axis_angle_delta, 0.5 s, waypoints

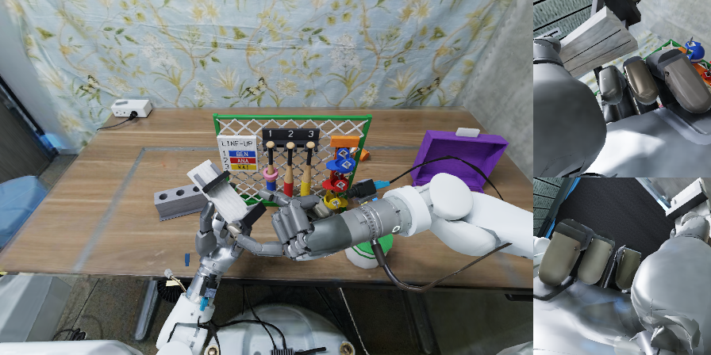R 285 50 293, 52 81 27, 86 -50 -14, 73, tips -64 -119 236, -64 -209 237, -22 -139 139, -2 -145 134, 13 -153 126. L 334 110 247, -2 -29 96, 82 -54 -15, 46, tips -56 143 219, -58 204 220, -21 151 135, -3 156 125, 14 163 110. Camera 24 20 630, 69 2 -73, 1 -100 -2

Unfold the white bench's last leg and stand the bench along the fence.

right position: 4.0 3.0 0.4; rotation: -0.84 0.54 0.00 24.4; gripper: 7.6; thumb: 0.0 0.0 0.0
left position: 0.0 0.0 0.0; rotation: -0.85 0.39 0.36 0.1; gripper: 0.0; thumb: 0.0 0.0 0.0; index: 0.0 0.0 0.0; ring: 0.0 0.0 0.0
